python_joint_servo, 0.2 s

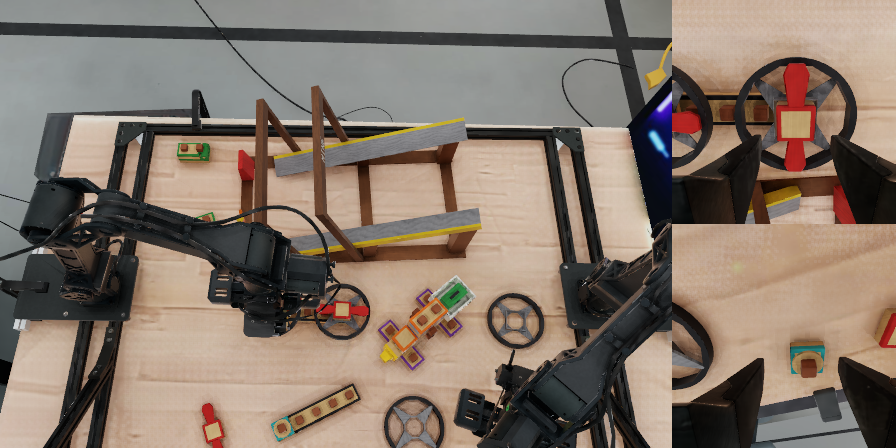R joints 47 96 57 -38 -5 155, -251 -248 63, -22 7 -97, -31 -95 0, 47. L joints -5 103 73 -59 0 86, -30 138 87, 0 0 -100, 2 100 0, 45. Camera -289 24 1029, 40 0 -92, 2 -100 1
right.servo_j([0.824, 1.683, 0.992, -0.668, -0.088, 2.700])
right.gripper.move(0.047)
left.servo_j([-0.092, 1.805, 1.272, -1.034, 0.008, 1.508])
left.gripper.move(0.045)

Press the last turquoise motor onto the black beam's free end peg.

right.servo_j([0.848, 1.708, 0.999, -0.641, -0.095, 2.701])
right.gripper.move(0.046)
left.gripper.move(0.046)
